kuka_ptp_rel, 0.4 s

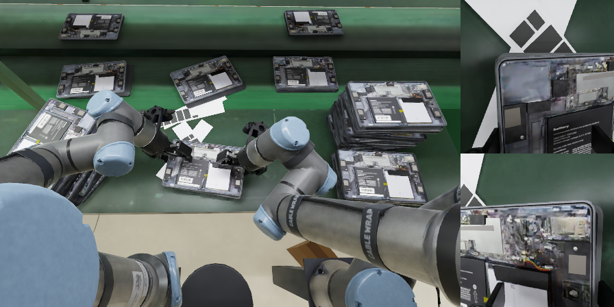R joints -41 -101 -142 -6 102 61, 351 -19 42, 7 40 -91, -16 -90 -41, 88. L joints -77 -94 -136 -50 68 25, 384 152 45, -7 -41 -91, -15 -90 42, 88. Camera 79 4 767, 41 -2 -91, -2 -100 2

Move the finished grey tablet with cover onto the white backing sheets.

R: PTP_REL {A1 4.22, A2 -0.79, A3 -0.79, A4 2.88, A5 -2.65, A6 5.81}
L: PTP_REL {A1 2.35, A2 -0.22, A3 0.07, A4 -2.02, A5 1.02, A6 4.97}
